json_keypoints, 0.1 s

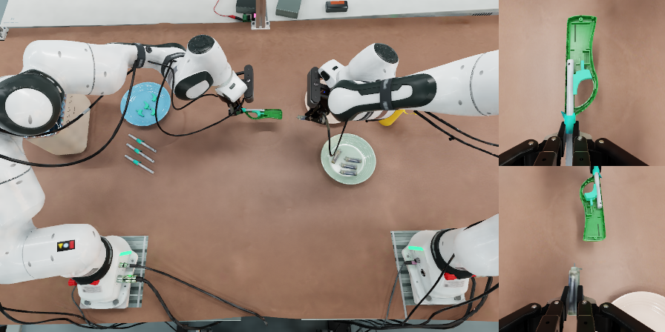R 453 -152 129, 3 38 -93, 100 -9 0, 13. L 510 90 86, 0 -24 -97, -100 1 0, 12. Camera -40 44 1050, 33 1 -95, -2 -100 -2
{"right": {"points": [449.9, -197.7, 240.4, 436.8, -150.9, 129.5, 470.0, -153.8, 129.3]}, "left": {"points": [510.7, 119.6, 202.3, 494.7, 90.6, 85.8, 526.3, 90.2, 85.9]}}

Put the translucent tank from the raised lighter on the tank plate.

{"right": {"points": [426.8, -239.7, 246.1, 422.1, -194.3, 134.7, 442.0, -196.6, 134.7]}, "left": {"points": [510.7, 119.3, 202.3, 500.5, 90.6, 85.8, 520.5, 90.2, 85.9]}}
